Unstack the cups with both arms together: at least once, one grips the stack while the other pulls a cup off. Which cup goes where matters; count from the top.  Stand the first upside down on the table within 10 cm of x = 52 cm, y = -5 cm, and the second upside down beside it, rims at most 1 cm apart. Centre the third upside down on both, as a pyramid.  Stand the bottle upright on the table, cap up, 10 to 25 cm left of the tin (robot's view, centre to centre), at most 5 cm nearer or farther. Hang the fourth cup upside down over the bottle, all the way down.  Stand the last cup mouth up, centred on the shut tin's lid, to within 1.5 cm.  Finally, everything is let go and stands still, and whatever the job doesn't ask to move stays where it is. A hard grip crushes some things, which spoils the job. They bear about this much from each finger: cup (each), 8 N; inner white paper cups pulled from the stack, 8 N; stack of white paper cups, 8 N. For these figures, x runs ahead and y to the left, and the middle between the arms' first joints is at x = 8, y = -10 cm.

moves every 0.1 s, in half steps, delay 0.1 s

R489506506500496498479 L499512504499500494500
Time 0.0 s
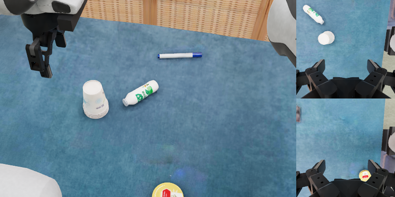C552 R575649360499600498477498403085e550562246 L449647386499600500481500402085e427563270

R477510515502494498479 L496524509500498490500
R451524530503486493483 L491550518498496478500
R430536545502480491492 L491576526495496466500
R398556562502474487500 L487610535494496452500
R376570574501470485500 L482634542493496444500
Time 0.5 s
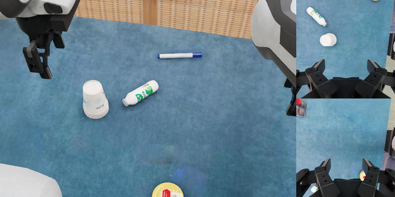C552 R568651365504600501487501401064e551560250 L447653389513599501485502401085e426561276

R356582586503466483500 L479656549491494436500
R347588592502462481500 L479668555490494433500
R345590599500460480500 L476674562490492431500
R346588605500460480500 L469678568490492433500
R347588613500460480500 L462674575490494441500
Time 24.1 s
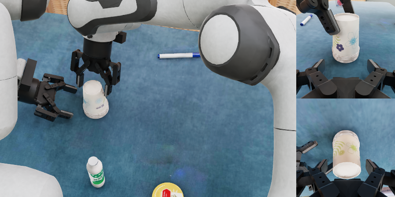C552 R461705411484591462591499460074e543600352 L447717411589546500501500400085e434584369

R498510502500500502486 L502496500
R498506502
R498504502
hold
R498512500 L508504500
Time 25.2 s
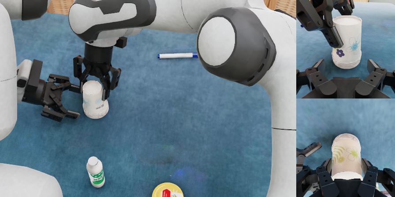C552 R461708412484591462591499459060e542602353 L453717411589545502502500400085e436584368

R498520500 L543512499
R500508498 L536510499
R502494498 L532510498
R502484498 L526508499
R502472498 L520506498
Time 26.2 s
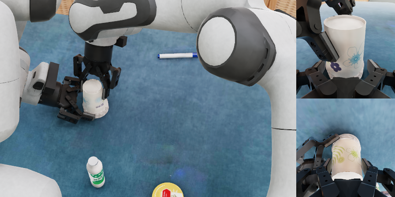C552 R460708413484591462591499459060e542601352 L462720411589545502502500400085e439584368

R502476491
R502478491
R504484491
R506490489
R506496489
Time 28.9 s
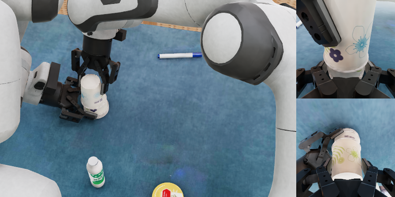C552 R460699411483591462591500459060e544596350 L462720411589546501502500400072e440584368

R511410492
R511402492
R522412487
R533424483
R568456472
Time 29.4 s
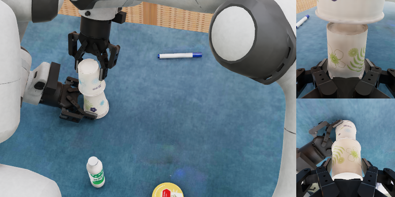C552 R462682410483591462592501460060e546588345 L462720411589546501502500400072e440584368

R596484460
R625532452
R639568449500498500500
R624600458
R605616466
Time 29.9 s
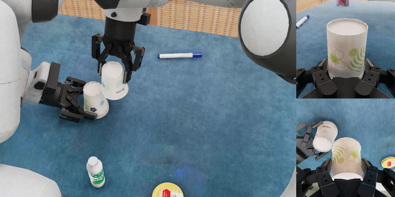C552 R482686404484590460592499460060e554581340 L462720411589546501502500400072e440584368

R569612478
R543600489
R516580501
R500568508
R495556515
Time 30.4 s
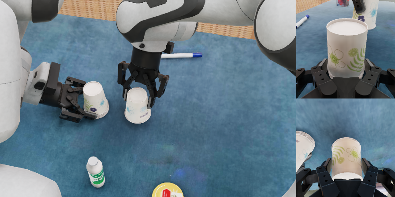C552 R492703399482590460591499459060e559581341 L462720411589546501502500400072e440584368

R493552518506496499500
R493542518504496499500
R495536517
R496528519504496499500
R496522521506496499500
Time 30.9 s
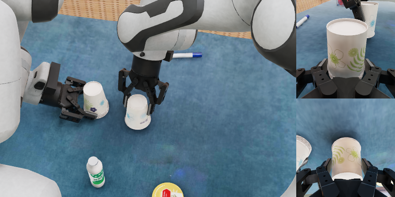C552 R492708399482590459591500459060e559584343 L462720411589546501502500400072e440584368

R494518522506496499500
R494518522505498497500
R494518522505498497500
R494516522505498497500
R494514520
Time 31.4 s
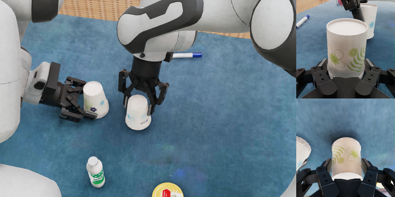C552 R492709400483590461592500461060e558584343 L462720411589546501502500400072e440584368

R495510515
R496506509
R499502504
hold
hold
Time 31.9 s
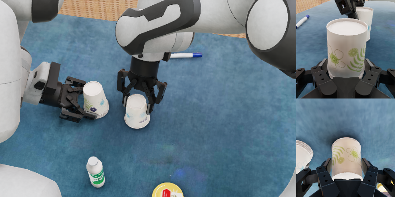C552 R491711402484591461592500461060e558586344 L462720411589546501502500400072e440584368

hold
hold
hold
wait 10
R500502500498498500500 L500500500500500500513
R500506502496500501500 L500500500500500500513
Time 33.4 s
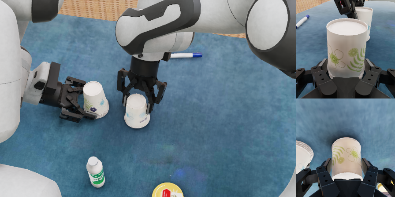C552 R491711402484591461592500460060e558586345 L462720411589546501502500400076e440584368

R500510502 L500500500500500500509
R498514502
R499514504 L489496498
R499516504 L477492499
R499516504 L455484499
R499516504 L436476497
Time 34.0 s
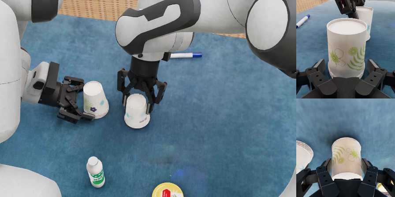C552 R491711402484591461592500460060e558586345 L460720412588547502503500400085e439583368

R499516504496500501517 L411464494
R499516504496500501517 L394456493
R497514507496500501514 L384438493497502496500
R497510507496498501505 L380424492494500499500
R499496504 L391400487486498503500
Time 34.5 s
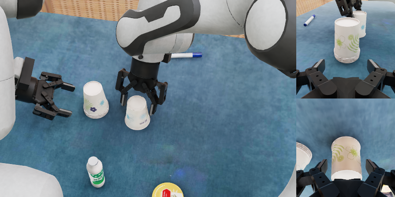C552 R491713402484590460592499460077e558587346 L441713411588547503503500400085e432580365

R500482502 L403380485480496504500
R504462497 L429376484481494506500
R505446493 L450380484481494506500
R504428489 L472404483484496503500
R505412485 L488428480486498503500
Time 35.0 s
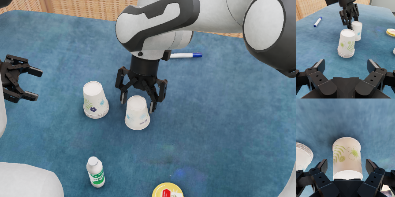C552 R491710403485590459592498461077e557587345 L425692411586550502508491401085e427572355

R495404487506498501500 L500460478490500500500
R483404489508496500500 L506482478492502500500
R456412495518488498500 L510496478494502499500
R431418500526484497500 L508500480
R402430512537476492500 L507500482
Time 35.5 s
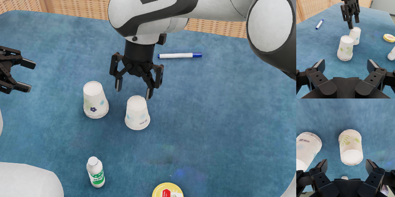C552 R486696404487592464594500466077e554581341 L424688410586550502509488401085e426568350

R384440523545470489500 L507498484
R384458530547470488500 L506498489
R390472533545474491500 L505496493
R419496531535480493500 L503496495
R443512530527486494500
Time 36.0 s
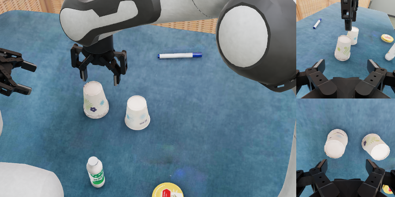C552 R464688408499599488599499484077e544580338 L425688408586550500508486401085e426568350

R470532524518492498500
R486544519511496502500
R495546513505500503500
R496540509
R493528507
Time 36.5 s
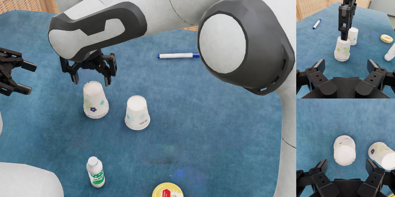C552 R462695411502600493599498488077e539582339 L425687408586550500508486401085e426568349

R491516506505500505500
R491506504505500505500
R491500504505500503500
R493498504
R493496504
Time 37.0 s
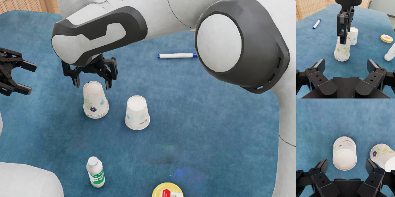C552 R461698411501600493599498488077e539584340 L425687408586550500508486401085e426568349

R495496503
R495496503
R496498503
hold
hold
hold
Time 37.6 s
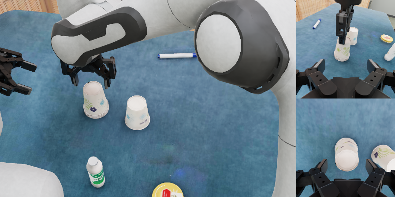C552 R460698412500600495599500488077e539584340 L425687408586550500508486401085e426568349

R503500495
R503500495
R503500495
R504498497
R504496497
R504496499
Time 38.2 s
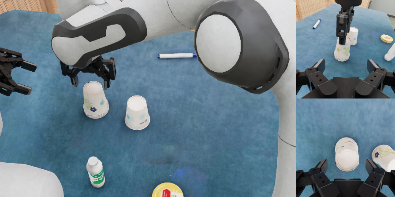C552 R460698411500600495599500488077e539584340 L425687408586550500508486401085e426568349

R504496499
R504496499
R502496500
R502496500
hold
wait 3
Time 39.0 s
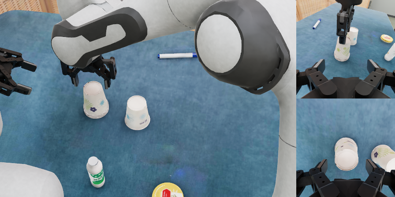C552 R461698411500600495599499488077e539584340 L425687408586550500508486401085e426568349

hold
R500514500
R500526502
R498540502
R495550505
R491552504
R487552505
R485542505498500502482
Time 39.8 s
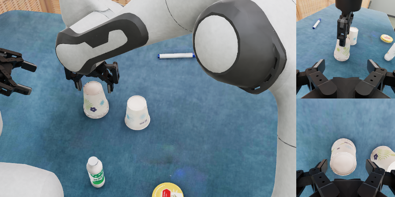C552 R462703411501600495599499488077e538585341 L425687408586550500508486401085e426568349

R485534507498500502482
R487524507500500502485
R487516509500500502495
R487514509
R487512507
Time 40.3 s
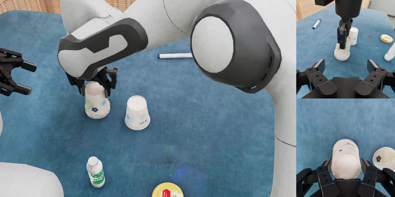C552 R462706411500600495599499488059e538587342 L425687408586550500508486401085e426568349

R487522507
R489530506
R489536508
R491538508
R492528510
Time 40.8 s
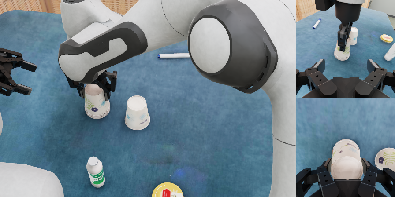C552 R462710411500600495599499488059e537588343 L425687408586550500508486401085e426568349

R492518510
R492516510
R492516510
R493498506
R496482501
R500460498
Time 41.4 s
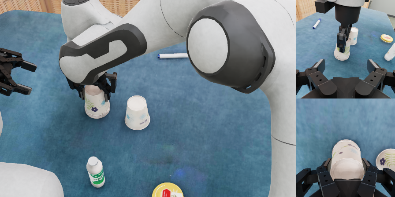C552 R461710411500600496599499488059e537588343 L425687408586550500508486401085e426568349

R501438494
R504406491
R507382486
R511364482
R514356479494500499500
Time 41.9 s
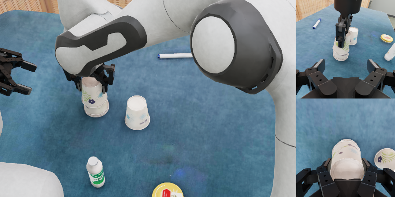C552 R460698413499600498599500487059e538584340 L425687408586550500508486401085e426568349

R515374464494498499500
R517396452492496500500
R526438417492496500500
R538474386492496500500
R562522363491496498500
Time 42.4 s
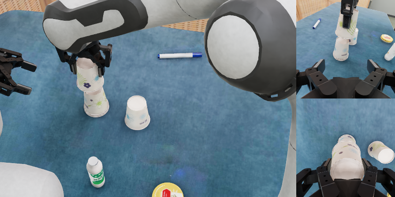C552 R461682407499600497599501486059e541575331 L425687408586550500508486401085e426568349

R578554353496496499500
R595582377
R604594399
R593588436
R579578466
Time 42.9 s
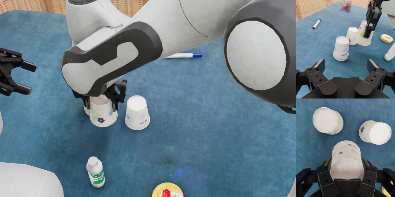C552 R473698388499600495599500487059e544569325 L425687408586550500508486401085e426568349

R552560485
R529550494
R511540496
R503536495
R499528496
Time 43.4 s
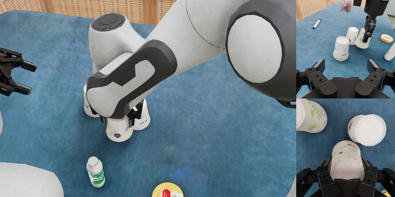C552 R479708387500600496599500488059e545570327 L425687408586550500508486401085e426568349

R499522496
R499514496
R500508498
hold
hold
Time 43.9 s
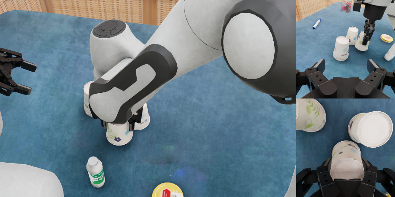C552 R479710386499600495599500488059e545572329 L425687408586550500508486401085e426568349

hold
R500508498
R498514498
R498518498
R496518499
R496514501
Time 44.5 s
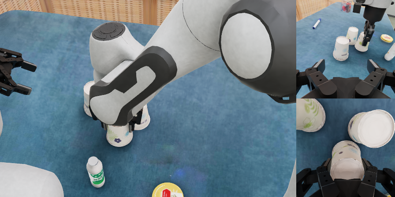C552 R479712386500600496599500488059e544572330 L425687408586550500508486401085e426568349

R496510503
R497504505
R497502505
R497500505502500500518
R497502505502500500518
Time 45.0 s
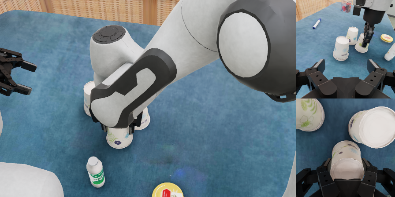C552 R479714386500600496599500488062e544573331 L425687408586550500508486401085e426568349

R499502504502500500515
R498502502500502500506
R502492500
R504480497
R505464493
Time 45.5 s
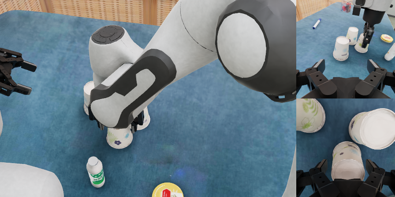C552 R479713387500600496599500488077e544573330 L425687408586550500508486401085e426568349

R508448488
R509426486
R514412481
R514406489497496496500
R511406496497492496500
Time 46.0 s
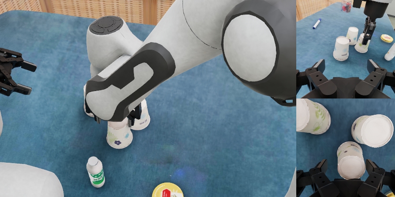C552 R477705388498600498599501486077e545570327 L425687408586550500508486401085e426568349

R494412520497486496500
R474418544497482496500
R452432573496478499500
R433446591496476499500
R427472594494474499500
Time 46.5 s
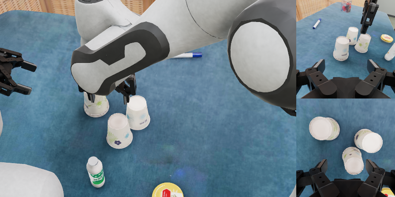C552 R472690398500600501600500495077e544569325 L425687408586550500508486401085e426568349

R427496594494474499500
R442522577492478500500
R455538562492482500500
R473548536494488499500
R486548519493492497500
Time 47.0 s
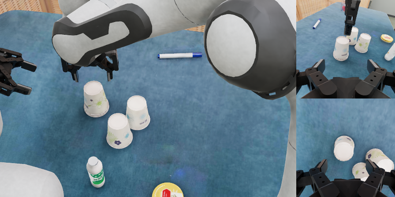C552 R462692412499600500600501505077e540579335 L425687408586550500508486401085e426568349

R493540506495492497500
R496530501496494499500
R498518500498494498500
R498510500
hold
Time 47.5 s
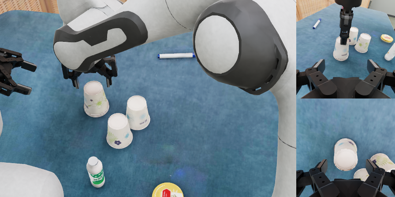C552 R461700413501600498600499506077e538584340 L425687408586550500508486401085e426568349

R496496501
R496494501
R496492501
R498494500
R500496500
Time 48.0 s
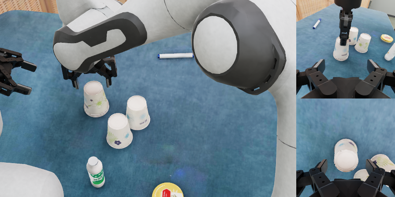C552 R461699413501600498600500507077e538584340 L425687408586550500508486401085e426568349

hold
hold
hold
hold
hold
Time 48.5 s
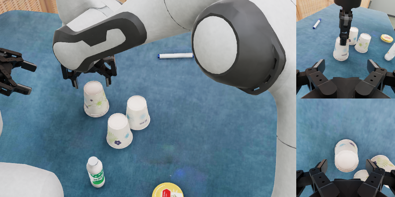C552 R461700413501600498600499508077e538585341 L425687408586550500508486401085e426568349

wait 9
R500510498
R498522500
R498538500
R496552503
R495554503
R491552506
R487540509505500503480
R486530511507500503480
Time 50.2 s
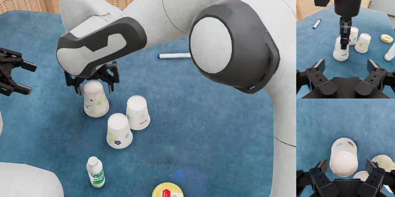C552 R462707412501600495600499508074e538587342 L425687408586550500508486401085e426568349

R486520513507500503483
R488514513506500501493
R490510512506500501500
R491510514506500501500
R491518514506500501500
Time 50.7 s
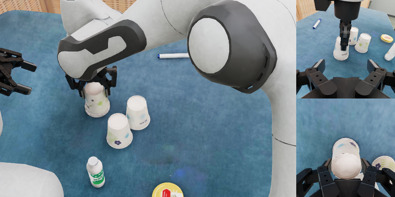C552 R462708412501600495600500508057e537588343 L425687408586550500508486401085e426568349

R491528514506500501500
R490536510
R489540508
R489532508
R490522510
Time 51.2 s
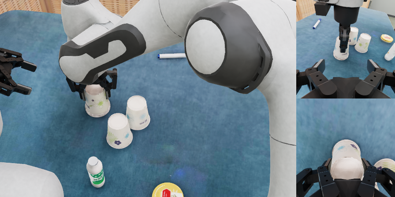C552 R462711412501600496600499508057e537589344 L425687408586550500508486401085e426568349

R490520510
R490520510
R493504506
R495488503
R498466498
R501442496
R503412493
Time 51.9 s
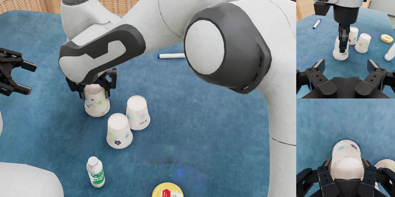C552 R461710413501600497600500508057e537588343 L425687408586550500508486401085e426568349

R506386489
R511368483
R514358479
R526366468
R536376458
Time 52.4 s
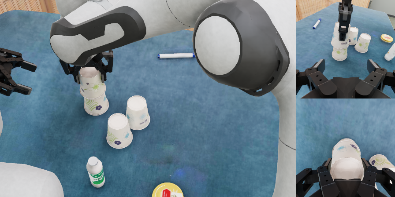C552 R460690414500600499600500507057e539580336 L425687408586550500508486401085e426568349

R570402431496496501500
R601424406496494501500
R630464388498494498500
R644494383499494496500
R626528399501496496500
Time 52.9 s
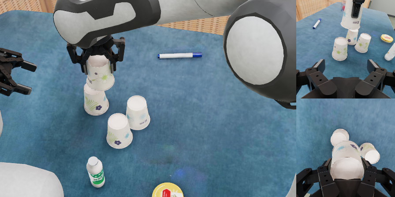C552 R473677404498600497600502509057e545569325 L425687408586550500508486401085e426568349

R602550418503496495500
R566556442
R537554460
R521544475
R516534487
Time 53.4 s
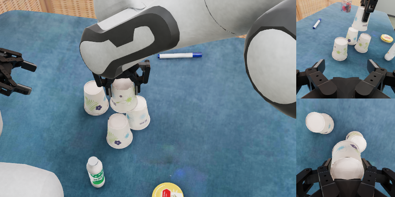C552 R484686395500600497599501510057e548564317 L425687408586550500508486401085e426568349

R513528493
R509524494
R507518494
R505512495
R505508495
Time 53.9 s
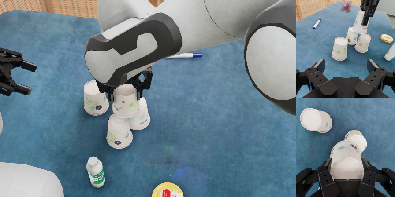C552 R485689394500600497599501511057e548564318 L425687408586550500508486401085e426568349

R505508495
R505506495
R505504495
R504502497
hold
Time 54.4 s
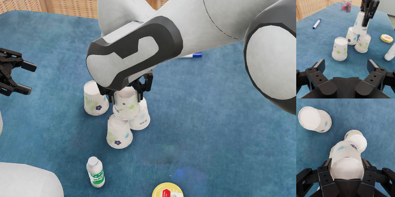C552 R485691394500600498599500511057e548564318 L425687408586550500508486401085e426568349

hold
R500496500
R502496500
R502496500
R502496500
R502496500
R502496500
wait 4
